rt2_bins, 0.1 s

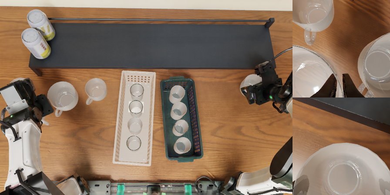R 369 -365 86, 51 23 -83, 39 -92 -1, 78. L 284 403 104, 45 23 -86, 45 -89 0, 9. Camera 45 52 928, 31 -2 -95, 0 -100 3

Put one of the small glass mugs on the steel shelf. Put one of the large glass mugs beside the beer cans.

0 128 128 133 128 127 129 84 128 128 131 128 128 128 255
